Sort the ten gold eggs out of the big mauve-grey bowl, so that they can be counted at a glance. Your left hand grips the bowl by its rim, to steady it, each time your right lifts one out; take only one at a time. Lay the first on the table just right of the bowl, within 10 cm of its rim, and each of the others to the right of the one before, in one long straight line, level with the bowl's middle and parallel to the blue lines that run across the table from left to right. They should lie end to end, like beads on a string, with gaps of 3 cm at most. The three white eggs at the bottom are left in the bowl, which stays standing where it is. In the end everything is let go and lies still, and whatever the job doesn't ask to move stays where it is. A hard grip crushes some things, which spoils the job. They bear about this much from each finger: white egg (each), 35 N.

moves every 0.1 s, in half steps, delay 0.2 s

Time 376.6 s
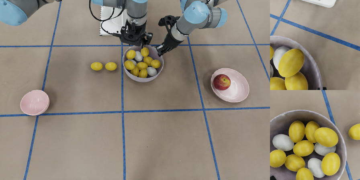C565 R514669389505599511401504513060 L540687388474596509587519546006

R531492513500482498500
R516496509500492498500
R508500506
R504500504
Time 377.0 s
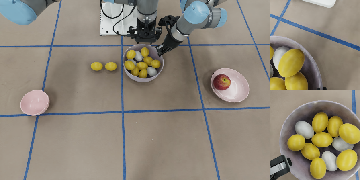C565 R518667391505599511400505503060 L540687388474596509587519546006

R504500502
hold
hold
hold
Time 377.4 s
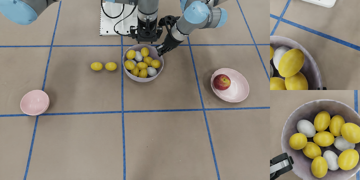C565 R519667391506599511400506502060 L540687388474596509587519546006

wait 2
R500526504
R502552508502502502500
R501586512
R501614516504504502500
R501610514
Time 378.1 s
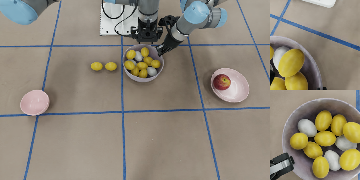C565 R520672392506599512400506503060 L540687388474596509587519546006

R501600514
R500582510
R500570510
R498550506
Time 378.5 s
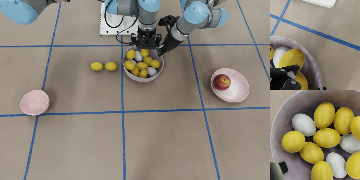C565 R520683394506599513400505504060 L540687388474596509587519546006

R498534504
R496520502500500500460
R496508500500500500460
R496504500500500500460
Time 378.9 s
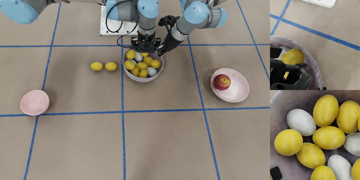C565 R521688394506599513400505504060 L540687388474596509587519546006

R496502500
R496502500500500502460
R496502500500500502460
R496502500500500502460
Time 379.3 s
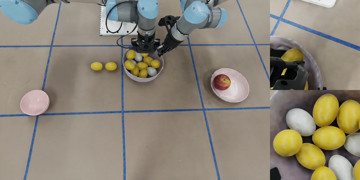C565 R520689394506599513400505504044 L540687388474596509587519546006

R498502500500500500460
hold
hold
hold
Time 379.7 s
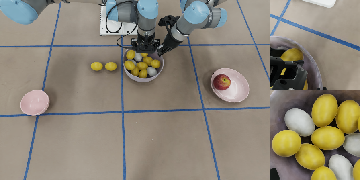C565 R520689394505599513400505504044 L540687388474596509587519546006

R500480500
R500460498
R478422491500504500490
R457392484500508500490
R405402468500532496490
R358422458500554492490
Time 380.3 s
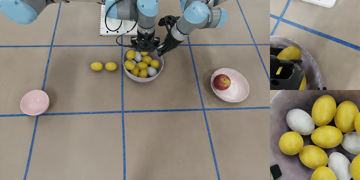C565 R519683394506599513400505504044 L540687388474596509587519546006

R320452450503580488490
R296474447505598484490
R286486444511612480490
R280494444515622477490
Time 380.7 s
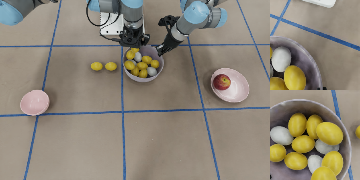C565 R498675388514599511406509534044 L540687388474596509587519546006

R278496442521628475490
R276498442525630473490
R276502444531626471490
R276506444533622471490
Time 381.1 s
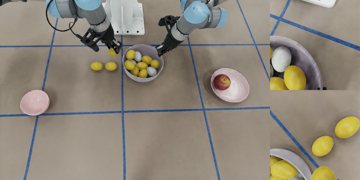C565 R472675381528596507437513577044 L540687388474596509587519546006

R304544451535610472490
R330582458533598473490
R381604471527570481490
R423614482519546487490
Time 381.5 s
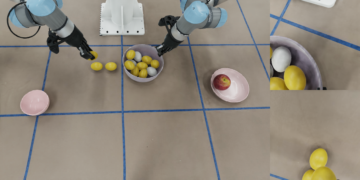C565 R450678376540591504476507597044 L540687388474596509587519546006

R456598490510526492490
R478580495506514496490
R490554498502506498490
R496534498
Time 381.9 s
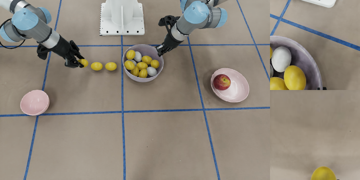C565 R441691374546589502495500600044 L540687388474596509587519546006

R500518498
R500510498
R502504500
hold
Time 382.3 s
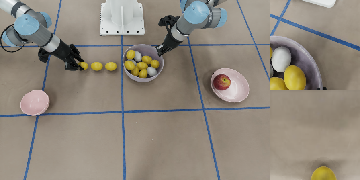C565 R440695373546589502496500600044 L540687388474596509587519546006

hold
hold
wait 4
R498500500500500500516
R498502500500500500516
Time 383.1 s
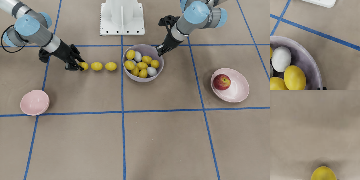C565 R441695373546589502496500600044 L540687388474596509587519546006

R498500500500500500516
R498498500500500500516
R496474500500500500516
R494450500
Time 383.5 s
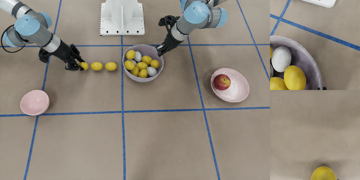C565 R441695374546589502496500600059 L540687388474596509587519546006

R534418500501512512500
R574394499503524522500
R626398502502546538500
R668406504502564552500
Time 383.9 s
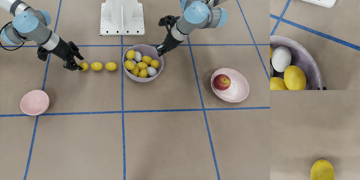C565 R442689374544590501498499600060 L540687388474596509587519546006

R694422507497582562500
R708430509493594570500
R714434510483600571500
R718432512475602569500
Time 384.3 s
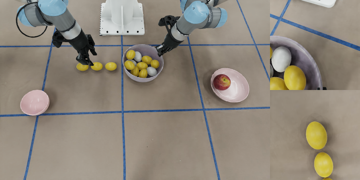C565 R463680373522597493527501596060 L540687388474596509587519546006

R716434512469594563500
R716432512465586556500
R684440510470564543500
R652448509477544529500
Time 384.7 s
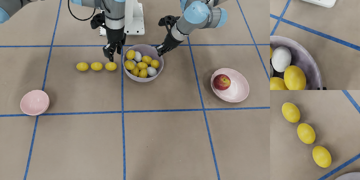C565 R490673374488597481560522577060 L540687388474596509587519546006

R602462507485526517500
R564476505492514510500
R534486504496508506500
R518492503
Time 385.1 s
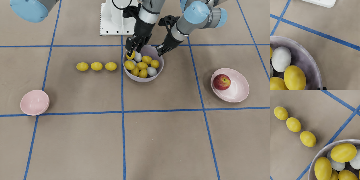C565 R507668375472593476569537562060 L540687388474596509587519546006

R508496502
R504498500
hold
hold
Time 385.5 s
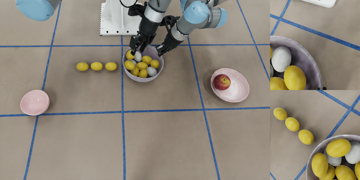C565 R509667375471592475570538560060 L540687388474596509587519546006

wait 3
R492524494
R485548485
R475580477
R465606470
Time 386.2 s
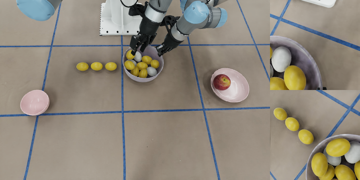C565 R509668375471592475570538560060 L540687388474596509587519546006

R465602470
R467592472
R473576477
R477564481
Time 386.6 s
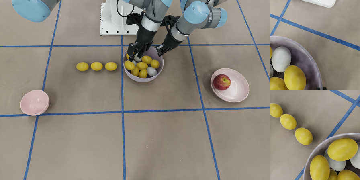C565 R505681372471592475570538561060 L540687388474596509587519546006

R483546485
R486530489
R490516494500502500460
R494508496500502500460
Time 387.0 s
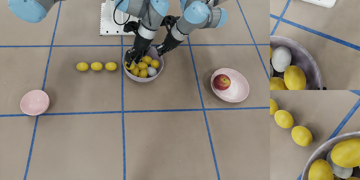C565 R503686370471592475570538561060 L540687388474596509587519546006

R496504498500502500460
R496502498
R496502498500500502460
R498500498500500502460
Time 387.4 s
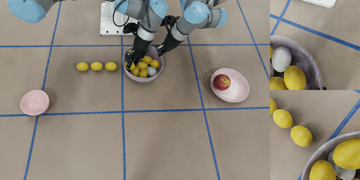C565 R503687370471593476570538560043 L540687388474596509587519546006

R498500498500500500460
R500500500500500500460
hold
hold
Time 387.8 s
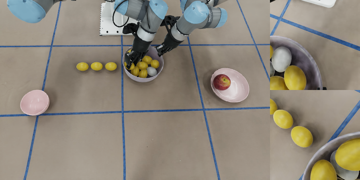C565 R502687370470592476570538560043 L540687388474596509587519546006

R504478502
R506460502
R484426505502498500490
R464398506502496500490
R410408508510484504490
R357430510518472509490
R317460510527458513490
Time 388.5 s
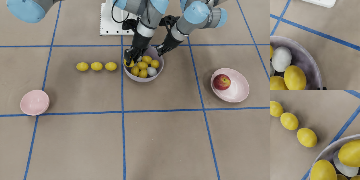C565 R500678370471593476569538561043 L540687388474596509587519546006

R293480509533448518490
R279494508539438518490
R273500510543434518490
R271502510545430516490
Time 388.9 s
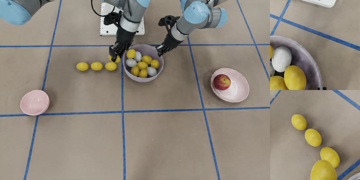C565 R478674371469593481555534577043 L540687388474596509587519546006

R271504510547428516490
R271510510545430514490
R273518510545430512490
R307560509542438510490
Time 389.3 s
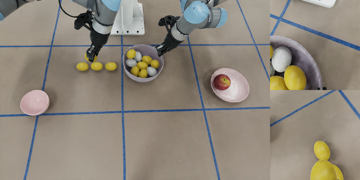C565 R446675372466594491524518595043 L540687388474596509587519546006

R342600507538442508490
R394616505528460503490
R436620503518474503490
R464602502510486500490
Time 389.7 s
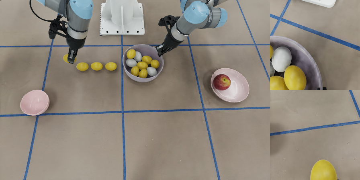C565 R428682372464593496502504600043 L540687388474596509587519546006

R482582503506492500490
R494556506
R498536504
R500520504
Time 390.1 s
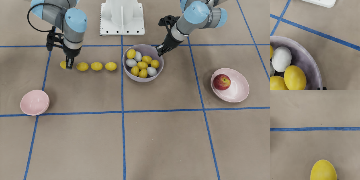C565 R423694372464593498496500600043 L540687388474596509587519546006

R500512504
R500506504
R500504504
R500504504
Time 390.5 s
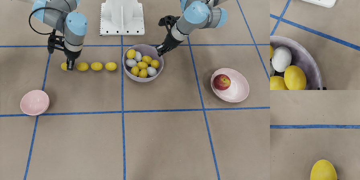C565 R423696372464593498495500600043 L540687388474596509587519546006

hold
hold
hold
hold
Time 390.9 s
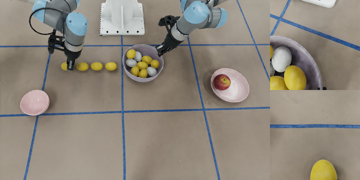C565 R423696373464593499495499600043 L540687388474596509587519546006

hold
R500500498500500500530
R500500498500500500530
R500498498500500500530
R500496498500500500530
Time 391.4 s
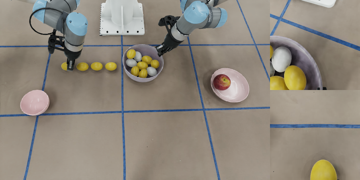C565 R423697373464593499495499600044 L540687388474596509587519546006

R510476498500500500526
R518454499500500500509
R556422505496508498500
R590398510494514494500
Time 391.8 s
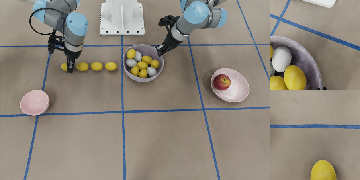C565 R424695373464593499495499600073 L540687388474596509587519546006

R633400520491526488500
R669408528489536483500
R693424535487546479500
R710436540487552475500
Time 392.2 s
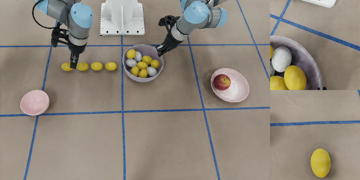C565 R435684374467594499502502600072 L540687388474596509587519546006

R716446542487558473500
R720450542487562473500
R722452544489562473500
R724454544491562474500
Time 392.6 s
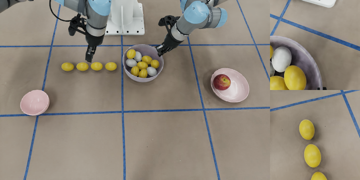C565 R460677378476597499525506597072 L540687388474596509587519546006

R720454544493556476500
R714456542495550478500
R681462536497538484500
R649468529499526488500
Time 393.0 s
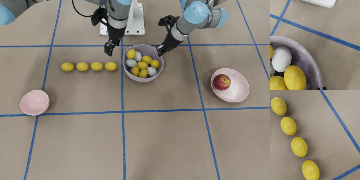C565 R487672383487599500548506587072 L540687388474596509587519546006

R601478521500516492500
R561486513500508496500
R534492508
R518496505
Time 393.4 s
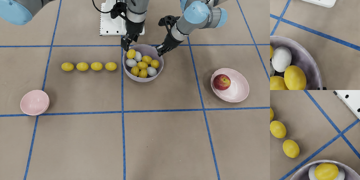C565 R503668386492600501558504582072 L540687388474596509587519546006

R510496502
R506498502
R504498502
hold
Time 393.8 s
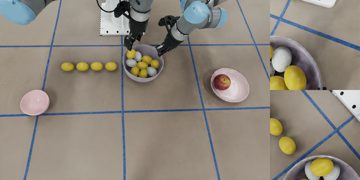C565 R505668387492600501558504581072 L540687388474596509587519546006

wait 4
R494526500500502496500
R490554500500502492500
R488588499500504490500
R486616501500504490500
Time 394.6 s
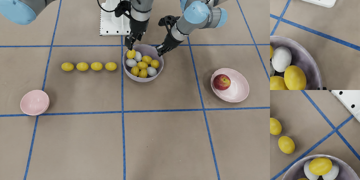C565 R506669387493600501559503581072 L540687388474596509587519546006

R488612501500502492500
R490602502
R492586502
R494572502
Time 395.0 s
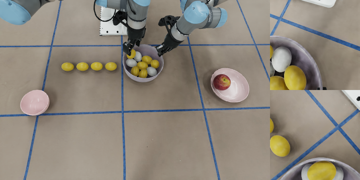C565 R504681387497600501560501580072 L540687388474596509587519546006

R496552502
R496534500
R496518500500500500460
R496508500500500500460
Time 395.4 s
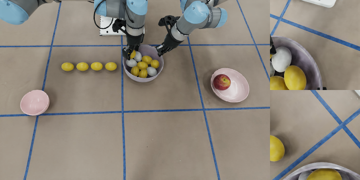C565 R504689387498600501560501580072 L540687388474596509587519546006

R496504500500500500460
hold
R498502500502500500460
R498502500502500500460
